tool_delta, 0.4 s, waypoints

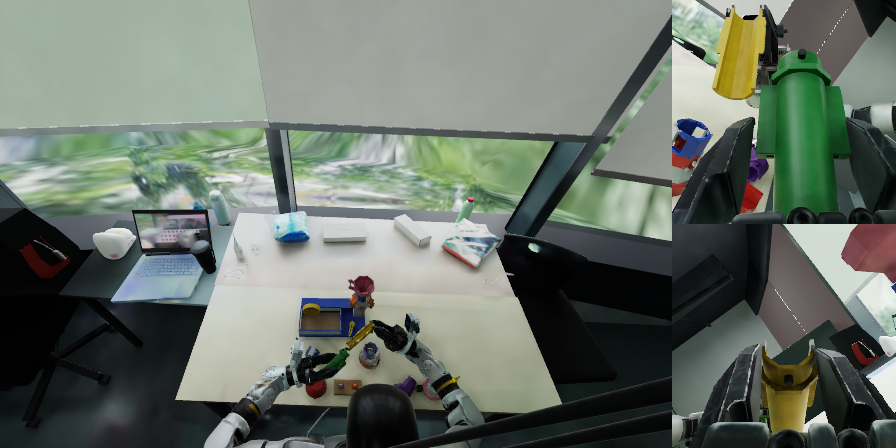R 109 801 382, -82 -50 26, -8 56 82, 29. L 2 835 297, 96 -19 19, 6 -55 -84, 48. Camera 1016, 0 71 70, 100 0 0

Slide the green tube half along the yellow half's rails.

R500500500500500500471 L506469500502499500457
